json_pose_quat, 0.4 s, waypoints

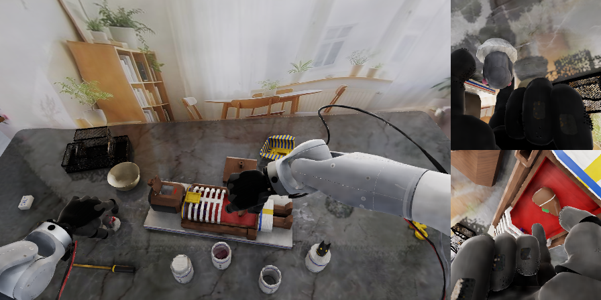R 453 -55 69, -5 1 -100, -26 -97 0, 30, tips -17 -130 217, -3 -162 200, -6 -114 116, 1 -118 100, 4 -112 83. L 432 308 30, 6 -45 -89, 99 11 1, 44, tips -24 141 198, -15 190 192, -14 134 98, -5 130 90, 3 129 80. Camera 93 -19 711, 66 1 -75, -1 -100 -2
{"right": {"position": [0.453, -0.055, 0.069], "rotation": [0.002, -0.991, 0.131, 0.028], "gripper": 0.030, "thumb": [-0.017, -0.130, 0.217], "index": [-0.003, -0.162, 0.200], "middle": [-0.006, -0.114, 0.116], "ring": [0.001, -0.118, 0.100], "little": [0.004, -0.112, 0.083]}, "left": {"position": [0.432, 0.308, 0.030], "rotation": [0.179, 0.649, 0.724, -0.152], "gripper": 0.044, "thumb": [-0.024, 0.141, 0.198], "index": [-0.015, 0.190, 0.192], "middle": [-0.014, 0.134, 0.098], "ring": [-0.005, 0.130, 0.090], "little": [0.003, 0.129, 0.080]}}

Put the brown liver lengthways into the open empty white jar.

{"right": {"position": [0.455, -0.053, 0.040], "rotation": [0.003, -0.993, 0.119, 0.028], "gripper": 0.033, "thumb": [-0.016, -0.130, 0.217]}, "left": {"rotation": [0.178, 0.649, 0.724, -0.151], "gripper": 0.046, "index": [-0.014, 0.189, 0.192]}}
